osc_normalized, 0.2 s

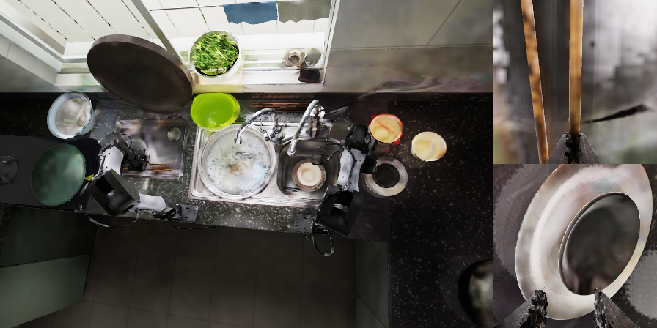R 220 -485 73, -14 -58 -80, -17 -78 60, 31. L 205 469 30, 2 0 -100, 100 2 2, 5. Camera -6 -211 1155, 20 19 -96, 9 -98 -17

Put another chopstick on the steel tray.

[-0.013, -0.036, -0.060, 0.007, -0.004, -0.008, 0.36, -0.009, -0.009, -0.011, 0.000, 0.000, 0.000, 1.00]
